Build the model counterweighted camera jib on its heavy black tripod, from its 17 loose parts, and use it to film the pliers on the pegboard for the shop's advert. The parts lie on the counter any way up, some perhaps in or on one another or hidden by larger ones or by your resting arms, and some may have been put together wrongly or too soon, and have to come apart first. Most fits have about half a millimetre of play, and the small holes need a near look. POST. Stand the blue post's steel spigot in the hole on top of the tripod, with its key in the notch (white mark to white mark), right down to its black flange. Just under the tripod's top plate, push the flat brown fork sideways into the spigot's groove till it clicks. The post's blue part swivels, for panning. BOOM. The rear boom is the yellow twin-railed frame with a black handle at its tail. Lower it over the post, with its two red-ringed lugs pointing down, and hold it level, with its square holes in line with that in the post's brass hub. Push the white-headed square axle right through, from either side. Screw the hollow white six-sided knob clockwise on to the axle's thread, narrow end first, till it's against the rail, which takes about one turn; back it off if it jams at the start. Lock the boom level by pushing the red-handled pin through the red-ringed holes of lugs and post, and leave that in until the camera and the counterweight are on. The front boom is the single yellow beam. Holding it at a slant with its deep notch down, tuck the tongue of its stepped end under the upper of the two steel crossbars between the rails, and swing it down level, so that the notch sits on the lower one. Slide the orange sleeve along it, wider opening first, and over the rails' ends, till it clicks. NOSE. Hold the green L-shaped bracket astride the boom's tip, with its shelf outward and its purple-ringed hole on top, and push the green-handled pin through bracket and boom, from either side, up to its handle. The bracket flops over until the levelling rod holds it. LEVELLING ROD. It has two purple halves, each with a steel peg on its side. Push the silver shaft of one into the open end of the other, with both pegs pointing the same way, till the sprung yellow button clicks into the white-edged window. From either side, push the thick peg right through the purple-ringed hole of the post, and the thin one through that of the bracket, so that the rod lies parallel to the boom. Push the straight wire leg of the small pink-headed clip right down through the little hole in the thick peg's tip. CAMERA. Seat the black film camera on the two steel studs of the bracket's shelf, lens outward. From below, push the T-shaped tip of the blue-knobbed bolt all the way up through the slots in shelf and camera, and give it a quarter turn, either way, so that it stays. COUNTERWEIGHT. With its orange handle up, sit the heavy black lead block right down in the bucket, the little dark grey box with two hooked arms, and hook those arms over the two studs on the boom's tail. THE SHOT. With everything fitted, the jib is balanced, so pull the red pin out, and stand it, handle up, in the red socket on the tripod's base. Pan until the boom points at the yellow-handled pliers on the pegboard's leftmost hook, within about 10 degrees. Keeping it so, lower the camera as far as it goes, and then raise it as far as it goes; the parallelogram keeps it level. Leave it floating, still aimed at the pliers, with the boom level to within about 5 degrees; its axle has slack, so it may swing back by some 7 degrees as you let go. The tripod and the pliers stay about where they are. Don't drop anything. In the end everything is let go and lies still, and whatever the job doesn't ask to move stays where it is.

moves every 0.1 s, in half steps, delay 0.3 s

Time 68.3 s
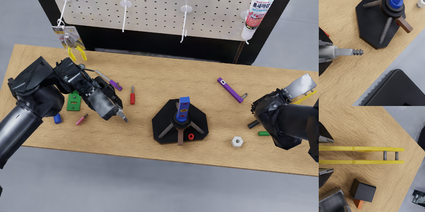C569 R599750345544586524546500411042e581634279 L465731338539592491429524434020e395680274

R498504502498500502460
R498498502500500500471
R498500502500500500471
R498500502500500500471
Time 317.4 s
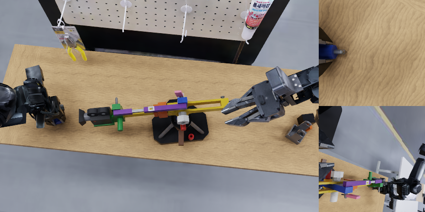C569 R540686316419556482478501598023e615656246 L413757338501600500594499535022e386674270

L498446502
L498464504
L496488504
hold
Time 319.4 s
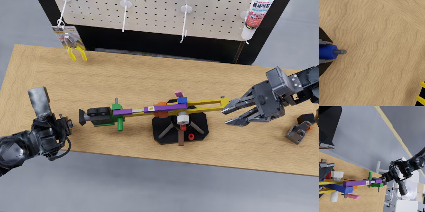C569 R540686316419556482478501598023e615656246 L423745329493589545595493529022e369666250

L545512467531504505490
L547512473531506507490
L548512481531506505490
L545512489533504505490
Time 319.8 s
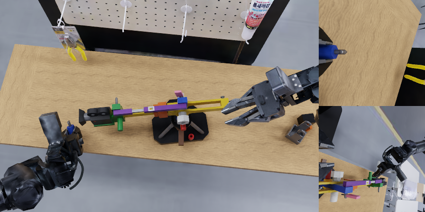C569 R540686316419556482478501598023e615656246 L430744324490572568597492523022e369671244

L546512497533504507490e540570478
L546514501533504507490
L543510509533502505490
L545510511533504505490
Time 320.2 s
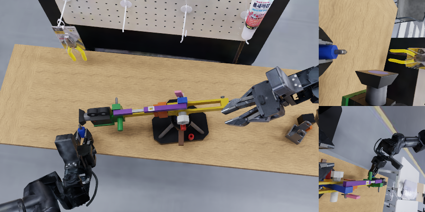C569 R540686316419556482478501598023e615656246 L440743323490550586598492516022e375682241

L546506515535504506490
L546510515535504506490
L542502516531504505490
L534494515525502505490
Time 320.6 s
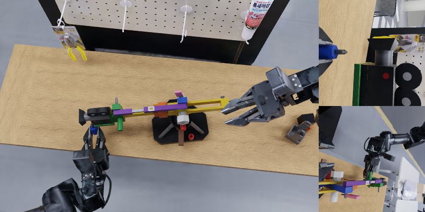C569 R540686316419556482478501598023e615656246 L447743326491528596599492511022e384694239

L526490513519502504490
L515474506510500501490
L506456503e487494495
L502466502
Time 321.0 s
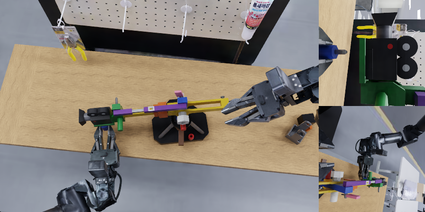C569 R540686316419556482478501598023e615656246 L456742329494503600600496506022e394703239

L498490500
hold
hold
hold
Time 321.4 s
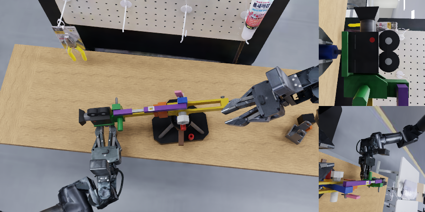C569 R540686316419556482478501598023e615656246 L457736330494499600600495506022e394703239

L500502498
L502502496
L502502498
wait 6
L500498500
L498496500
L500492500
L498492500
L498492500
L496494500
L498492500
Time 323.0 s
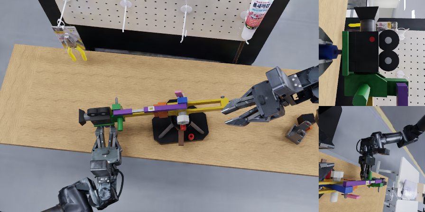C569 R540686316419556482478501598023e615656246 L457736329494500600600495506022e394703239

L498492500
L498492502
L498492502
L498492502
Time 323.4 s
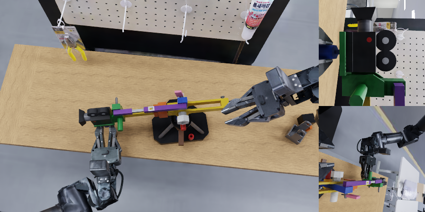C569 R540686316419556482478501598023e615656246 L457735329493500600600496507022e393702239

L498494502
L498496502
hold
hold
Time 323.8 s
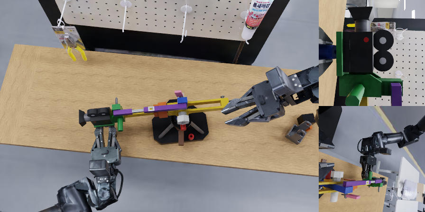C569 R540686316419556482478501598023e615656246 L457734329494500600600495506022e393702239

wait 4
L500500498
L502500496
L502498496
L502498498
L500496498
L500494498
hold
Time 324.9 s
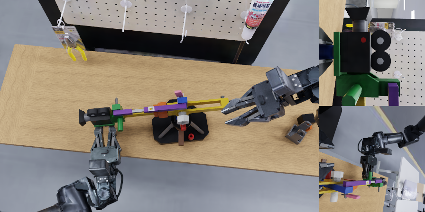C569 R540686316419556482478501598023e615656246 L457733329493499600600495507022e393701239

hold
hold
hold
hold
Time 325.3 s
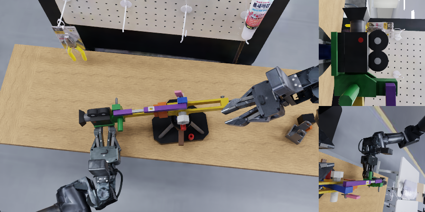C569 R540686316419556482478501598023e615656246 L457732329493499600600495506022e392701239

L500500498498500498490
L500496498
L500494498
L500494500
L500496500
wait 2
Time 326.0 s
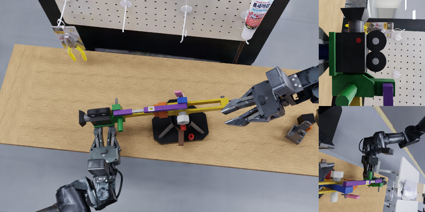C569 R540686316419556482478501598023e615656246 L457731329493500600600495507022e391701239

hold
hold
L500498500500516500490
L500498500502532500490
L498500498504538502490
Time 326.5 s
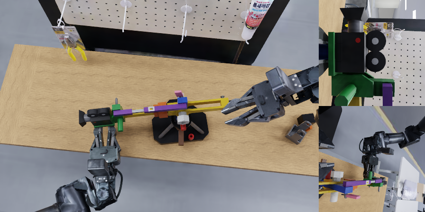C569 R540686316419556482478501598023e615656246 L457731329493501600600495507022e391700239

L496502500502538502490
L496500500502536502490
L496500500502536504490
L496500500502538502490
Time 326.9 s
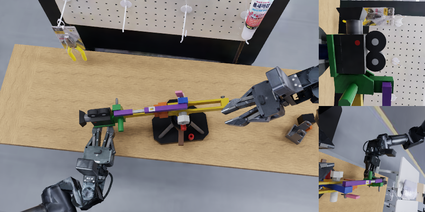C569 R540686316419556482478501598023e615656246 L458731329516499599598494484022e385695239

L496500502504538502490
L496500502504536502490
L496500502502536502490
L498498502504536502490
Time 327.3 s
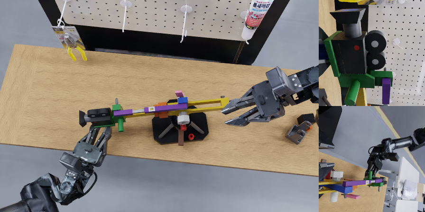C569 R540686316419556482478501598023e615656246 L458731328544498590590495456022e379688241

L498498502504536502490e499496506
L498498502502536502490
L496500502502536500490
L496498504504536500490
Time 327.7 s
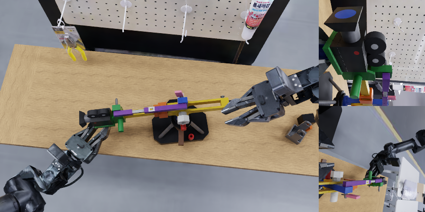C569 R540686316419556482478501598023e615656246 L458731328567497574574496433022e377684243

L499498506504536500490
L499498506504536500490
L499498508504534502490
L501498510504534502490
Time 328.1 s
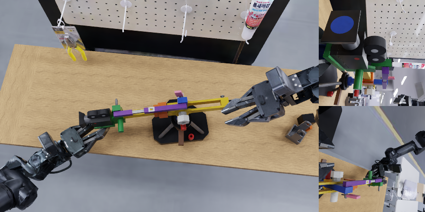C569 R540686316419556482478501598023e615656246 L458731327586496552552497414022e378685246

L499498510504536500490
L499498510502536500490
L501498512502534500490
L501496512504518500490
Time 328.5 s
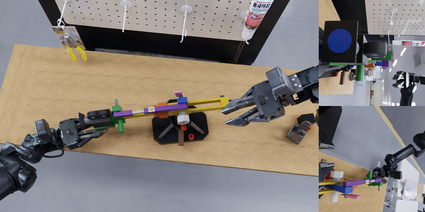C569 R540686316419556482478501598023e615656246 L458731327597496525525499403022e382687252

L501498512
hold
hold
hold
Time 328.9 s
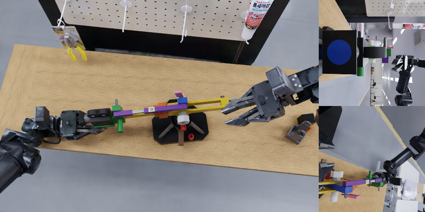C569 R540686316419556482478501598023e615656246 L458731328600496507507500400022e389689258

hold
R526514501500510502511 L500498500500500500514
R550528501501520506511 L500498500500500500512
R564538499499522506507 L500498500500500500510
R542526500498514504500
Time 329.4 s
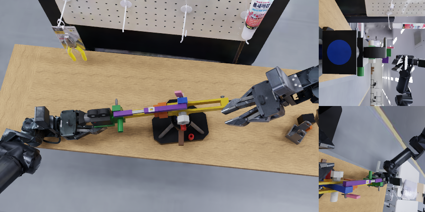C569 R541687316419555483480500598025e615656245 L458731328600495507507501400022e389689258

R544524501498514504511
R554530500501518506511
R566540501499524506507
R544530499498514504500
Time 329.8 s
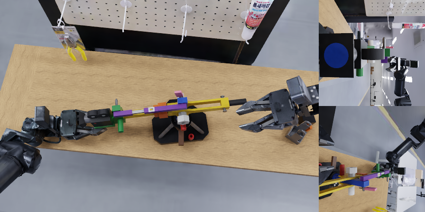C569 R551692316415552493492500600035e619656237 L458731328600495506506501400032e389689259

R544530499498514502510 L494502501
R554534500498518504510 L488502499
R566542499496522504507 L484502500
R544530499498514502500 L488502499
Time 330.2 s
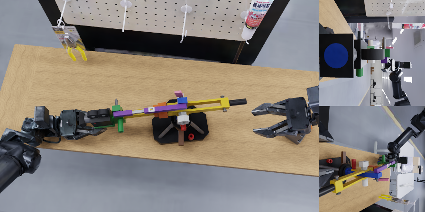C569 R561698317413549504504499600046e621656231 L458731328600495506507501400032e389689258

R544532499498514500507 L486504498
R553536502500518502506 L482504498
R564546499498520502500 L480504498
R544532497498512500500 L486504498
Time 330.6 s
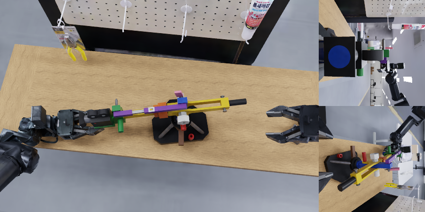C569 R571704317413547513515500599054e622657227 L456731328600495507507501400032e389689258

R544534499498512498500 L479504496
R553538502500516500500 L470504497
R562548499498520500500 L464504498
R542534500498514500500 L476504499
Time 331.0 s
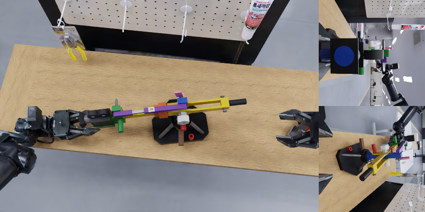C569 R581711318414546524527501596059e622658224 L452731328600495506506501400032e388689258

R540534500498512498500 L490504499
R549540503500516498500 L498502498
R560548500498518498500
R540534498498512498500
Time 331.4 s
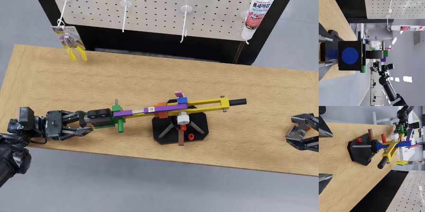C569 R592718318417546533538501593059e622659224 L447731328600495507507501400032e388689257

R540534500498512496500
R551540503500514498500e490530503
R556548500498516498500e488534503
R542532502498514498500
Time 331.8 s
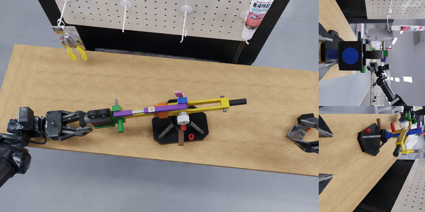C569 R601726319422547541547501588059e621662224 L447731328600495507507501400032e388689257

R536524502500512498500
R532522503500510498500
R530524501500508498500
R524518501500506498500
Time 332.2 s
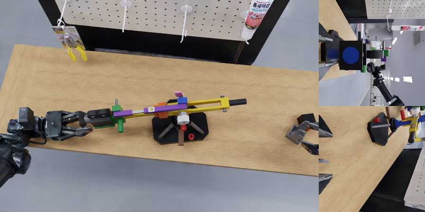C569 R610733319427549548555501583059e619667225 L447731327600495507507501400032e388689257

R520514500500506500500
R516510500500506500500
R514510501
R514510501500504498500
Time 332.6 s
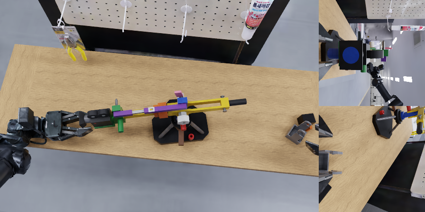C569 R616738319430549552560500580059e618670227 L447731327600495507507501400032e388689257

R514508502
R512508501500504500500
R508506501
R506502499
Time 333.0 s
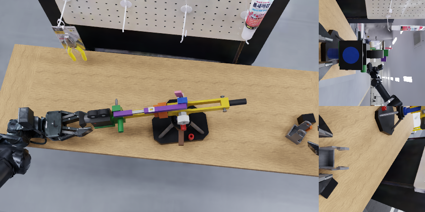C569 R618740319432550554562500579059e617672228 L447731327600495507507501400032e388689257

hold
hold
hold
R483510514
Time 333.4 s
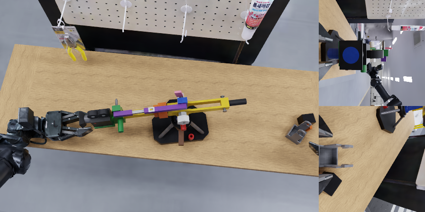C569 R620741319433550555563500578059e616673229 L447731327600495507507501400032e388689257

R467522528
R465522526
R476518519
R485514514
R485512514
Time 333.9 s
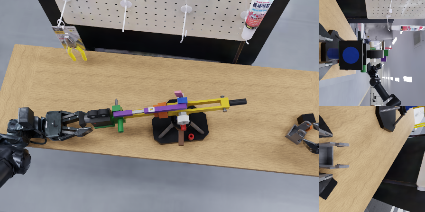C569 R615743323433550555563500578059e615674230 L447731327600495507507501400032e388689257

R495506507500500498460
R498502502500500498460
R500500500500500500460
R500500500500500500460
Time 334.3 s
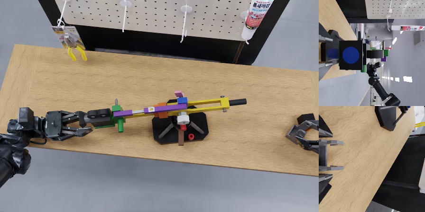C569 R612746326433550555563500578053e613676233 L447731327600495507507501400032e388689257

R500500500500500500460
R500500500500500500460
R500490500
R500482500
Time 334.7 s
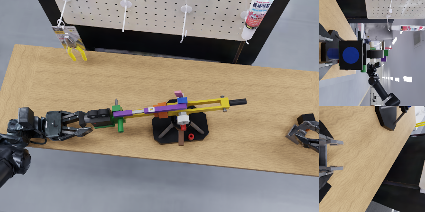C569 R612746326433550555563500578046e613676233 L447731327600495507507501400032e388689257

R502472500
R498468502
R498456502
R498448502
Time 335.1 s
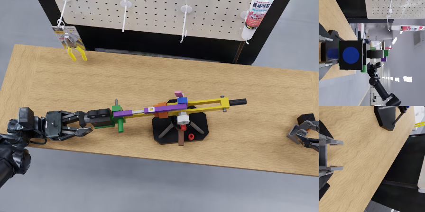C569 R612744326433550555563500577046e615674231 L447731327600495507507501400032e388689257

R500464502
R496486502
hold
hold
